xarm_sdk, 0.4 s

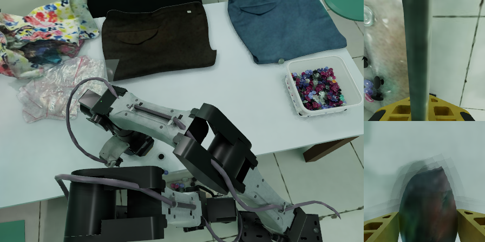R 216 167 27, 1 0 -100, 58 81 1, 49. L 45 2 -86, 11 4 -99, -97 -22 -12, 3. Camera -12 -11 709, 40 6 -91, 4 -100 -5
right.set_servo_cartesian([215.6, 167.1, 26.8, 179.4, 0.5, 144.5])
right.set_gripper_position(444)
left.set_servo_cartesian([45.2, 1.9, -86.1, -173.3, 0.9, -76.9])
left.set_gripper_position(26)

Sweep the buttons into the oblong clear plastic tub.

right.set_servo_cartesian([191.3, 123.8, 10.3, 180.5, 0.3, 152.0])
right.set_gripper_position(68)
left.set_servo_cartesian([45.3, 2.1, -86.0, -173.2, 0.9, -76.9])
left.set_gripper_position(0)
